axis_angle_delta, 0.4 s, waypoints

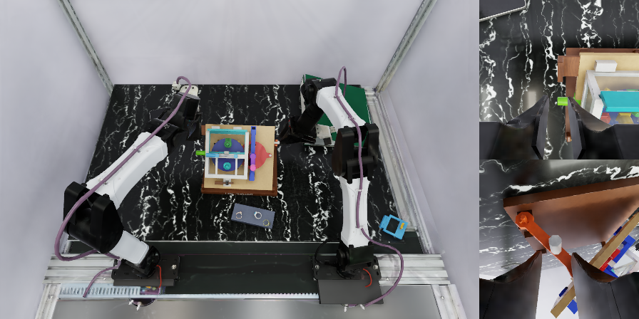R 417 -136 105, -15 34 -93, -98 5 18, 34. L 383 167 211, 75 -3 -66, -3 -100 1, 23. Camera -178 10 968, 51 1 -86, 0 -100 -1

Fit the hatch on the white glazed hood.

right position: 0.0 -0.3 -1.3; rotation: -0.96 -0.05 0.26 3.1; gripper: 3.6
left position: -2.8 0.9 -0.8; rotation: -0.86 0.44 0.27 21.0; gripper: 2.6
